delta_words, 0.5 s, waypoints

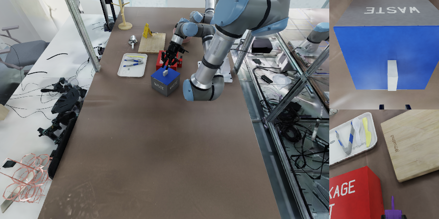R 78 909 1346, -60 79 -13, 26 34 90, 25. L -1 800 942, -42 74 -52, 78 0 -63, 29. Camera 1005, 0 81 58, 100 0 0

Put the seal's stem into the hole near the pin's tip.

R right 39 up 92 near 59 tipnear 26 cw 29 tipright 17 close 25 L right 0 tipaway 0 open 1
